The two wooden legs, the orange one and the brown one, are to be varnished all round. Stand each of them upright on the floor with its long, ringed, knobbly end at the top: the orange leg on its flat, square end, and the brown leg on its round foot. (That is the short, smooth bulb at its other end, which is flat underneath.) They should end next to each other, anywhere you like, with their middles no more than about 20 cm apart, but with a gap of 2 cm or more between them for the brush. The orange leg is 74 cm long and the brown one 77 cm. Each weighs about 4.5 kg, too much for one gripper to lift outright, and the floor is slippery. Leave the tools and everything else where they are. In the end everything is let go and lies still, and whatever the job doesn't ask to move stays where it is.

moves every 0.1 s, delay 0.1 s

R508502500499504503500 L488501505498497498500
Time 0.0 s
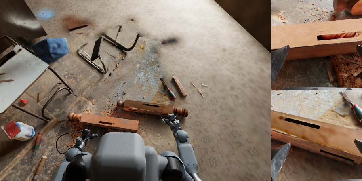C563 R573816350479559578597502524102e593748204 L409817317523560577596498472102e392729181

R517503501498508505500 L477502509497493496500
R524504501497511506500 L467502514496490495500
R526504502497512507500 L465504514495490494500
R522503502497510507500 L470502513496492496500
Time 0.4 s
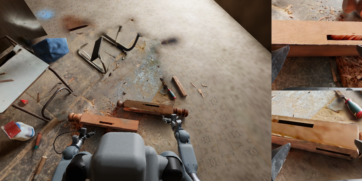C563 R580817351484560578599512511102e590750204 L399818321519563575598488485102e392732183

R523503503497511507500e498504504 L469502514496491496500
R525504503497513507500e499504505 L467503515496489494500
R519504502498510505500 L471502513497491496500
R519504502498510506500 L471503512496491496500
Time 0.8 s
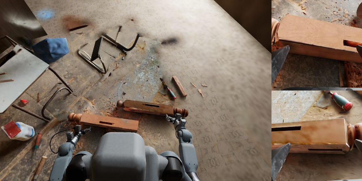C563 R589819352490563577598521496102e589752205 L387819325514566574598481498102e391737187

R522505502497513509500e498505507 L468504513495489494500
R519503503498510506500e506499506 L474502512497492496500
R518504502497509505500 L475503512496491496500e487502514
R520507502496513509500 L470505513494488494500e483501519
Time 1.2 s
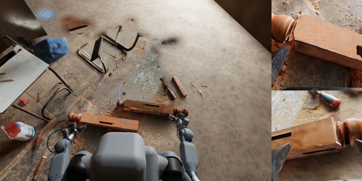C563 R596821352495566575593530480102e588754208 L377821329510570571595473513102e390741193

R524506503496516510500e499507511 L467505515494487494500
R525505504496516510500e505503512 L468506514494487493500
R522507503496514509500 L469506514494486492500e488506523
R520508504496515509500 L469506514494486492500e484502524
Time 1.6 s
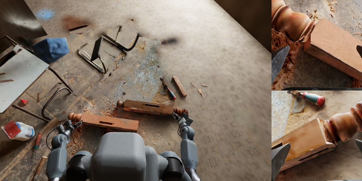C563 R605824353502570571582540458102e587756212 L365823334505575566587465533102e386744201

R520507504496516510500e499508516 L472508512493487493500
R519505505496515510500e506503516 L475508511493487493500
R519507504496515509500 L477506513494486493500e486500524
R515508505496515510500 L478507512494487493500
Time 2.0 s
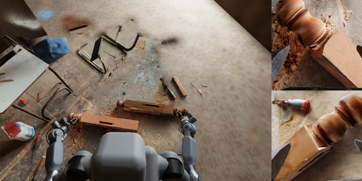C563 R612827354507576565564547439102e586760218 L355826339502580559575459553102e381746210

R514508505496515510500e503504518 L480509510494487493500
R514506505496516510500e511499517 L482509509493487492500e489500524
R513508503495515509500 L484508509493487493500e487497525
R509509504496515510500 L483508509493487493500
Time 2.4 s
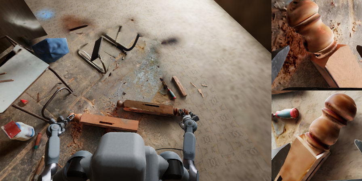C563 R617830356509581558542549424102e586762226 L347829342500585552559458569102e377746219

R509508506497515510500e504502520 L488510507494487492500
R510508506496516510500e508499519 L488508508494486493500e490496524
R509509504495514509500 L492509507494486493500e487491523
R504508505496513509500 L491509505493489494500
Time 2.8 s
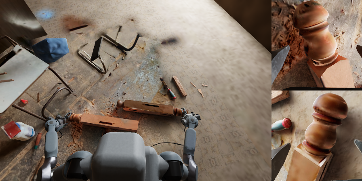C563 R621834357509586550517548414102e585763233 L343832345501589545539458582102e374746228

R503506504498509506500 L495508503496492495500
R503504504499508505500 L496505504497493496500e491491512
R502506502498510506500 L499507502496492495500e488488513
R501506504497510507500e499501516 L495507501495492496500
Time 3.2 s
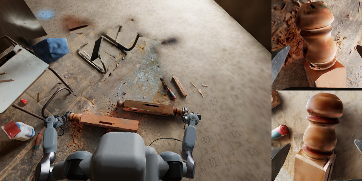C563 R622836358509589546501546411102e584765239 L342835346503592540526461588102e371744234

R501503504498506505500e502500511 L498505501497495497500
R502503503498506504500 L499505502497494497500
R500506502498509506500 L500506502496492496500e496496512
R500503503499506504500 L501504502498495497500e495494509
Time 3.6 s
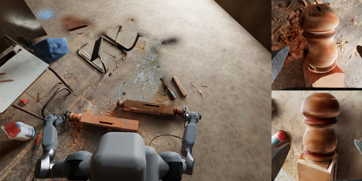C563 R623838359507591542488542410102e583765244 L342837347505593536514464592102e370743238

R500501502 L498501500
L500501500
hold
hold
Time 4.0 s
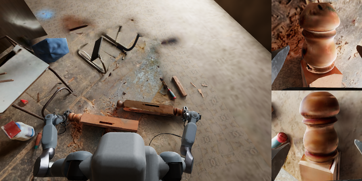C563 R623838359507591541486542410102e582766245 L341837347505594535514465592102e369743241

L501513504
L502525507
L504535508
L503535509
L502523506e503501517
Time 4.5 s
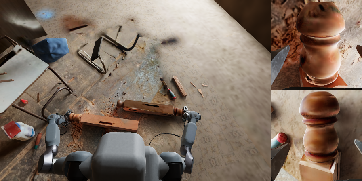C563 R623838360507591541486542410102e582766245 L341849350504593536514464592102e372746246

L502519505e501499515
L498519506
L501520506
L502512502
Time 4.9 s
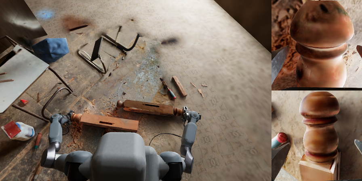C563 R623838360507591541486542410102e582766245 L342856353504593535514464592102e374747252

L500509502
L500509504
L502510503e500497511
L502509502e498496509
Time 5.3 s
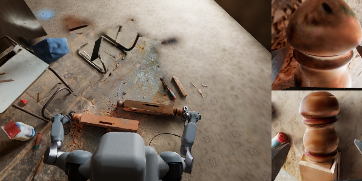C563 R623838360507591541486542410102e582766245 L343860354505593536513464592102e375748256

L498508501
L499504501
L501504501
L501506502
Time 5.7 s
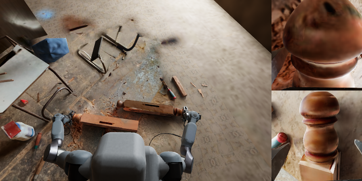C563 R623838360507591541486542410102e582766245 L342862355504593535514464592102e375748258

L502507502
L501504501500500500460
L501502500500500500460e497496503
L501500500500500500460e497496502
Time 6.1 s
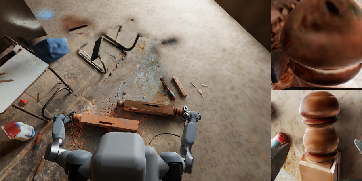C563 R623838360507591541486542410102e582766245 L342863355504593535514464592089e375748260

L501501500500500500460
L501500500500500500460
L501500500500500500460
hold
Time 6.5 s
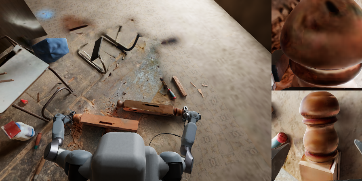C563 R623838360507591541486542410102e582766245 L342863355504593535514464592089e375747260

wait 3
L499497504
L497493508501500500490
L495489511502500500490
L494485514503500501490
L494481513503500502490
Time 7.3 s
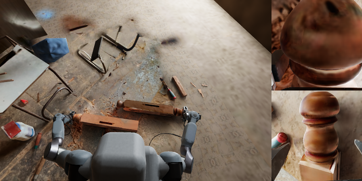C563 R623838360507591541486542410102e582766245 L342863355504594535514465593089e374747259

L495478513504500502490
L495476513504500502490
L495475513504500502490e487487493
L495472514504500503490e486486492
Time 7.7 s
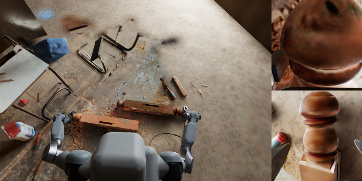C563 R623838360507591541486542410102e582766245 L342860355502594535514465593089e372745256

L495470513504500503490
L495468514504500503490
L495466514504500504490
L495462515504500505490
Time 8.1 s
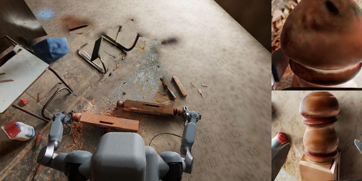C563 R623838360507591541486542410102e582766245 L343853355498594535516465592089e369742252

L496460515504500505490
L497457517505501505490
L498455519505501505490
L500453523505502506490
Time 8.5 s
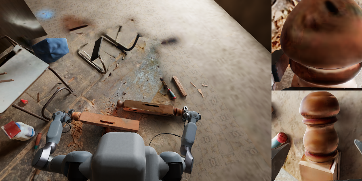C563 R623838360507591541486542410102e582766245 L344843355493593536518466592089e365738248

L502452526505503506490
L503453528506503506490
L504453529506503506490
L506452532505504506490
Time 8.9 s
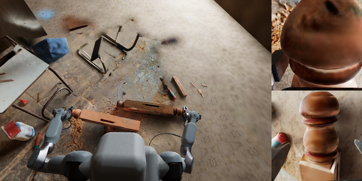C563 R623838360507591541486542410102e582766245 L347832360488592537523466591089e363734247

L507451534505504506490
L510451538506505506490e501500512
L511452539506505506490e503502514
L515451543506506506490
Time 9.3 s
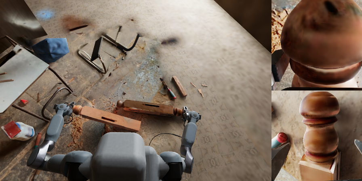C563 R623838360507591541486542410102e582766245 L351820368484591539531467589089e363734251

L518450545507506505490
L521451547507507505490
L523451548507507505490
L525451549507508505490
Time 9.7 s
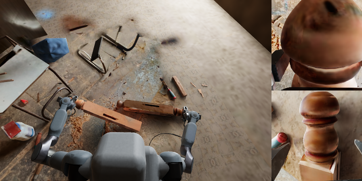C563 R623838360507591541486542410102e582766245 L359809381481589543541468585089e366735259

L527451548507508505490
L528452547507508505490
L529452546507507504490
L530452544507507504490
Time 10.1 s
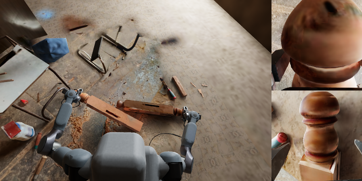C563 R623838360507591541486542410102e582766245 L371797395481586547553468579089e370737270

L530453542507507504490
L532452540507508504490
L533452538507508504490
L535451536507507504490e517498527
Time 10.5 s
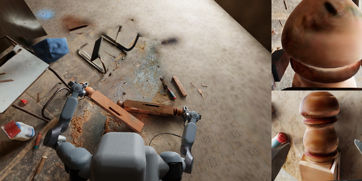C563 R623838360507591541486542410102e582766245 L384787407482583552563469572089e376737281

L535451534508507504490
L537451530508507504490
L539449528508508504490
L542448527508508504490
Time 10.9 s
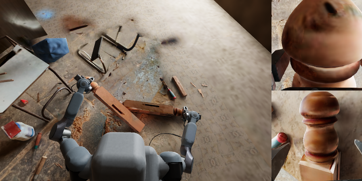C563 R623838360507591541486542410102e582766245 L397776415482580557571471564089e382737290

L543450526508508504490
L539454523508508503490
L535458520508507502490e506485518
L529462518507506502490e503484516
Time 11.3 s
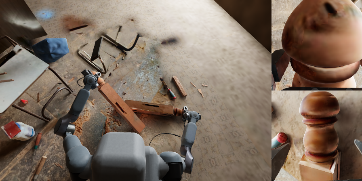C563 R623838360507591541486542410102e582766245 L412766422484576562579472555089e387735297

L531462518507506502490
L533461517507507501490
L531463516507506501490
L532463515507506501490
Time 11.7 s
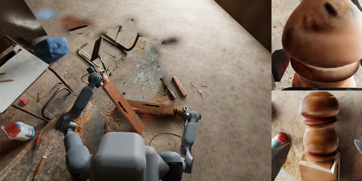C563 R623838360507591541486542410102e582766245 L423760425487574566584473547089e389731302

L535462515507507502490e506483516
L534462514507507501490e504481515
L534463512507507501490
L534463511507507501490
